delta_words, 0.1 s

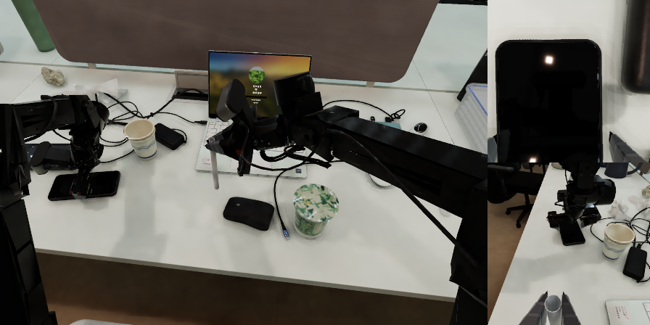R -60 402 405, -93 35 12, 13 1 99, 11. L -408 605 471, -38 93 -4, -11 0 99, 87. Camera 619, 0 75 67, 100 0 0

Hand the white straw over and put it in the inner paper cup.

R right 0 close 11 L right 2 up 19 near 2 cw 1 open 1
